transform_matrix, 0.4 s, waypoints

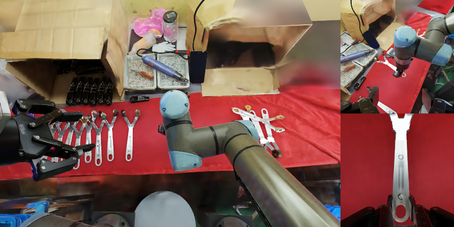R 369 -16 65, 1 -5 -100, -8 -100 5, 26. L 274 179 436, 33 -52 -78, -84 -54 1, 71. Camera 177 -1 788, 37 2 -93, 2 -100 -1
right matrix: 0.997 -0.079 0.009 0.369 -0.079 -0.996 -0.046 -0.016 0.013 0.045 -0.999 0.065; gripper: 0.026
left matrix: 0.428 -0.840 0.333 0.274 -0.656 -0.542 -0.525 0.179 0.622 0.006 -0.783 0.436; gripper: 0.071

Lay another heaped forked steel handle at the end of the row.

right matrix: 0.999 0.041 0.002 0.309 0.041 -0.999 0.002 0.088 0.002 -0.002 -1.000 0.043; gripper: 0.000
left matrix: 0.429 -0.840 0.332 0.274 -0.656 -0.542 -0.525 0.179 0.622 0.007 -0.783 0.436; gripper: 0.070
